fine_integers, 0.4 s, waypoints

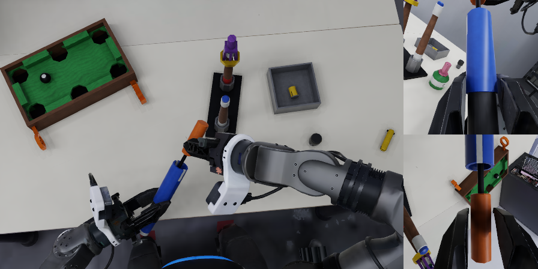R 251 -9 232, 39 61 -69, -2 75 66, 20. L 183 57 153, 41 -91 8, -79 -31 54, 28. Camera 75 -3 946, 26 -3 -96, -10 -100 0
25087,-947,23217,1646,25796,9731,1964,18258,5680,15336,15327,-4594,11353,2776

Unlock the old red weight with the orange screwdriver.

24943,-1023,22937,-1539,23670,12783,0,18186,5711,15355,13742,-3674,8985,0
